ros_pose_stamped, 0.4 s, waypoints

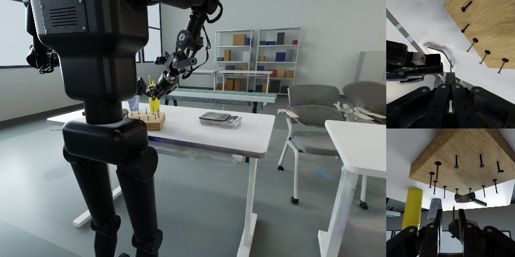R 319 2 151, 33 70 -64, -91 42 -1, 25. L 327 45 162, 45 -70 -56, 38 72 -58, 2. Camera -575 -596 339, 87 39 -31, 41 -91 0
right_pose: {position: {x: 0.3193, y: 0.0022, z: 0.1507}, orientation: {x: -0.490, y: 0.761, z: 0.228, w: 0.360}}
right_gripper: {position: 0.0253}
left_pose: {position: {x: 0.3267, y: 0.0451, z: 0.1617}, orientation: {x: 0.094, y: 0.878, z: -0.364, w: 0.296}}
left_gripper: {position: 0.0020}

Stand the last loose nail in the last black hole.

right_pose: {position: {x: 0.3024, y: -0.0821, z: 0.1607}, orientation: {x: -0.481, y: 0.767, z: 0.225, w: 0.360}}
right_gripper: {position: 0.0256}
left_pose: {position: {x: 0.2656, y: 0.0834, z: 0.1517}, orientation: {x: 0.286, y: 0.861, z: -0.253, w: 0.335}}
left_gripper: {position: 0.0000}
